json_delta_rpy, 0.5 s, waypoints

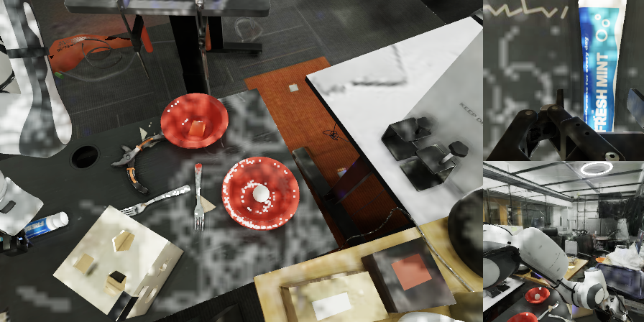R 721 -268 38, 12 -27 -95, -92 -40 0, 67. Camera 834 207 624, -45 0 -89, -2 100 0

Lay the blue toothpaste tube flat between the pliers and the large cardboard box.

{"arm": {"position": {"x": -15.1, "y": 16.5, "z": 66.9}, "rotation": {"roll": -0.5, "pitch": -0.2, "yaw": -0.4}}}
